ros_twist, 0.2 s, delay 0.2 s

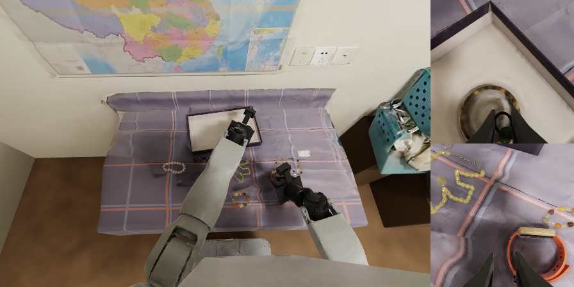R 376 -173 52, 59 31 -74, 46 -89 -1, 21. L 620 -70 31, 59 -28 -75, -50 -87 -7, 15. Base. Head 0 65. Camera 161 63 859, 43 -1 -90, -3 -100 0

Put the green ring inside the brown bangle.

right_twist: {linear: {x: 0.000, y: 0.000, z: 0.000}, angular: {x: 0.00, y: 0.00, z: 0.00}}
right_gripper: {position: 0.022}
left_twist: {linear: {x: 0.006, y: 0.010, z: -0.014}, angular: {x: 0.02, y: 0.01, z: 0.01}}
left_gripper: {position: 0.010}
cmd_vel: {linear: {x: 0.000, y: 0.000}, angular: {z: 0.00}}
head: {pan: 0.00, tilt: 0.00}
